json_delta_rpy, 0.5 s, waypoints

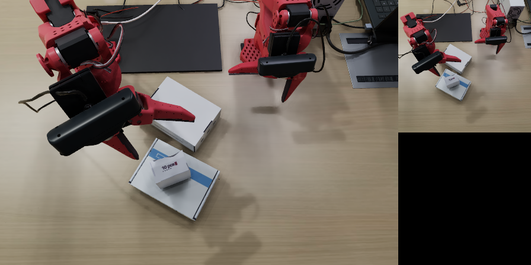R 240 -44 158, 42 24 -87, 31 -94 -11, 87. L 106 190 44, 41 3 -91, 4 100 5, 116. Camera 349 27 514, -34 2 -94, 3 100 1

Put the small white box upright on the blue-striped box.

{"right": {"position": {"x": -1.0, "y": -1.8, "z": -0.1}, "grip": 0.76}}
